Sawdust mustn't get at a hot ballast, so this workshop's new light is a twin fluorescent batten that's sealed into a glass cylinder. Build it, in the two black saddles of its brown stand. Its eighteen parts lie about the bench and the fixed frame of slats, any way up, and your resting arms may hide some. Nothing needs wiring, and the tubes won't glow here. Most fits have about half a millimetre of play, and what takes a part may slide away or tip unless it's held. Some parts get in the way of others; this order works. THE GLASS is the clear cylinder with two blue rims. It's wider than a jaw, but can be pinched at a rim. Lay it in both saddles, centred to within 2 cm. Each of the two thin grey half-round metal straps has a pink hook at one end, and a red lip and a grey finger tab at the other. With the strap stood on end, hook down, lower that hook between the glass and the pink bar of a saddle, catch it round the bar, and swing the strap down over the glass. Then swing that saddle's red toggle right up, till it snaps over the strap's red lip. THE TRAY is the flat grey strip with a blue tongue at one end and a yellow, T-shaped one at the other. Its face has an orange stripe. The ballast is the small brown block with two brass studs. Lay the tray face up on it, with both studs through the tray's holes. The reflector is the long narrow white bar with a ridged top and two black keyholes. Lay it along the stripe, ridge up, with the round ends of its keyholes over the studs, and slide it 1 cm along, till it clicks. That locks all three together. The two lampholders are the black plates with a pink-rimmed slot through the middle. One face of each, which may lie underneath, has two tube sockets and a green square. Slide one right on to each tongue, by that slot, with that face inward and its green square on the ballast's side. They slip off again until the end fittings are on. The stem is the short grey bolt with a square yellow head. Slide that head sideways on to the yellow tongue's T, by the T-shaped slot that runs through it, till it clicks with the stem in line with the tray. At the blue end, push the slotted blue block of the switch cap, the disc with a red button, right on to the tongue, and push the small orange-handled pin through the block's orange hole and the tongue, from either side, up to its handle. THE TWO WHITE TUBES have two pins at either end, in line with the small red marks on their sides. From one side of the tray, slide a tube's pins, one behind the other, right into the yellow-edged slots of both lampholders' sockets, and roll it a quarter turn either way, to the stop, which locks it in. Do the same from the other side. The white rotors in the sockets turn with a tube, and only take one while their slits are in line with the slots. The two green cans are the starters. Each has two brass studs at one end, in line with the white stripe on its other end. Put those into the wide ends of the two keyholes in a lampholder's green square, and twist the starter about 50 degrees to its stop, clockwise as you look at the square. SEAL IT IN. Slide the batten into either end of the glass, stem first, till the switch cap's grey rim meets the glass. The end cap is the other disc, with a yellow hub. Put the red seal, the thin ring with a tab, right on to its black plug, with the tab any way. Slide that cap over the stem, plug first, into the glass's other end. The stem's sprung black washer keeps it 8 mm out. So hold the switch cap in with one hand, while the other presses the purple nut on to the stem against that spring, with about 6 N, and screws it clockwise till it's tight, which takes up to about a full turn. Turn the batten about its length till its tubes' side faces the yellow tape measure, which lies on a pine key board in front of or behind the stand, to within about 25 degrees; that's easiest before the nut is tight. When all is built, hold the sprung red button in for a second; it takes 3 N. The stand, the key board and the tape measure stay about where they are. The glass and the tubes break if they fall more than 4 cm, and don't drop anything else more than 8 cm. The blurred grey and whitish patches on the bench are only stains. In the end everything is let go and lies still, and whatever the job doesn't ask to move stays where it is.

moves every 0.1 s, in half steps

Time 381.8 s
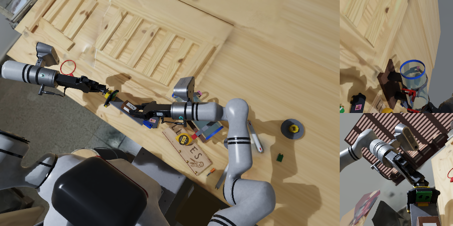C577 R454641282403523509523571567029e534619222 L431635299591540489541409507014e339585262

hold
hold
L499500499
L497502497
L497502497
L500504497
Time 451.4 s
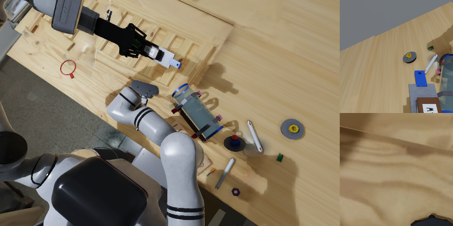C577 R461689279502600500596499471052e499592247 L473612321582555481452545424030e369580301

R497500497500500500460
R499500499500500500460
R499500499500500500460
hold
hold
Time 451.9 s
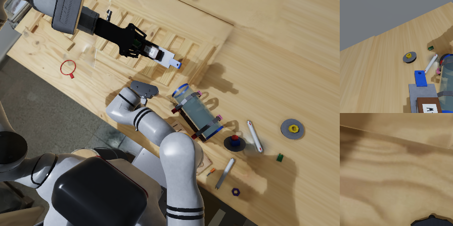C577 R461689279502600500596499470052e499591247 L473612321582555481452545424030e369580301

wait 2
R500476500
R500452500500500503490
R499434501498508513490
R500428497498514521490
R504450499500510517490
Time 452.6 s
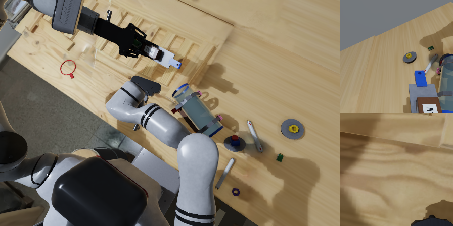C577 R460676278492600499594507466052e507585247 L473612321582555481452545424030e369580301

R506452500498512518490
R499438493494516525490
R503448497496514518490
R503448497496514518490
R497434491494514525490
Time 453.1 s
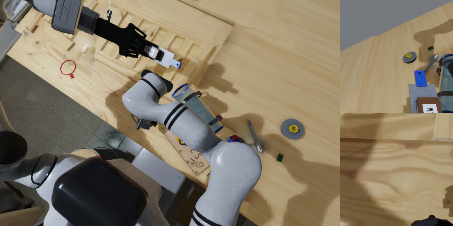C577 R459664276475597497588521456052e519582244 L473612321582555481452545424030e369580301

R504448499496512521490
R506448497494512520490
R500436492493514524490
R501448496494512520490
R501454496491512517490e526510486 L483514480500490494490
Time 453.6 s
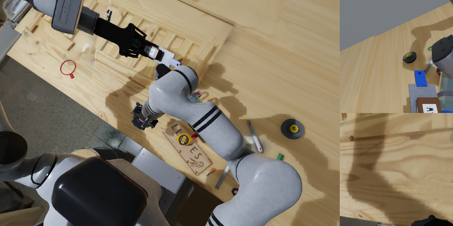C577 R459650274456590495577534446052e530581239 L473612321582555481452545424030e369580301

R499442493490512521490e527512485 L469530460500480489490
R500448494493512521490 L459540461500478492490
R503448494491512520490 L459538467499476490490
R501440493490512521490 L458536463499476487490
R501444496491512520490 L459538464497480489490
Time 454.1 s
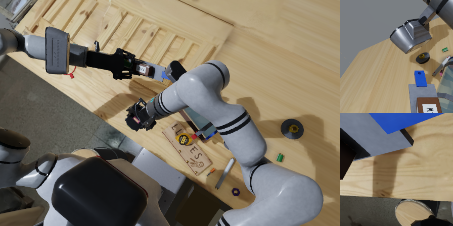C577 R458634272438578493562543434052e536582235 L464620309590544498473551418030e348586279

R501446496490510521490 L459538467499478487490
R500440494488510523490 L458538463499476484490
R501446496489510520490 L461536466497480486490
R500448494489510520490 L459536476499480487490e488570383
R500444494490510521490 L454540476497478486490
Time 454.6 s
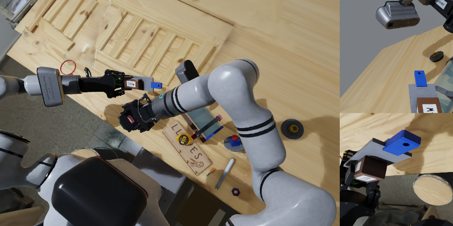C577 R457621270426566491549545426052e540583232 L455628301593534513492553416030e340599255

R500444494490508521490 L454542473497480486490
R501470499494504511490 L464534460497480483490
R503492500 L471528447496480482490
L475522446496480482490
L472520449497478480490
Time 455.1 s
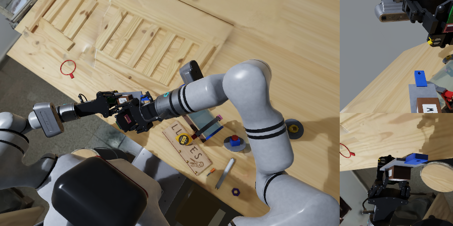C577 R457614269420559491542546422052e541584230 L445637289594519529515554417030e351611217

L471522453496478482490
L475516457496482482490
L479514467499486484490e567506443
L482512476497488489490e551506461
L487510482499490490490
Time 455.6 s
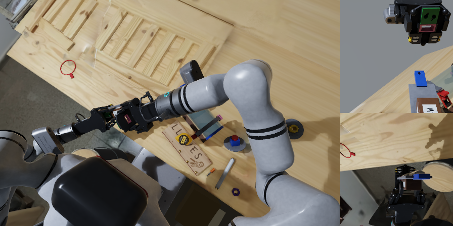C577 R458614269420559491542546422052e541584230 L439642280591508542533550420030e367612199

L490508484500494492490
L492506486500496494490
L493504487500496494490
L494502489500496494490
L496502490499496496490
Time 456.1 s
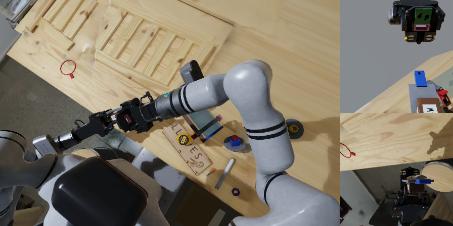C577 R458614269420559491542546422052e541584230 L436644277589504546538548421030e372612196

L496502490499496496490
L494502491
L499500496e493496501
Le491496503
hold
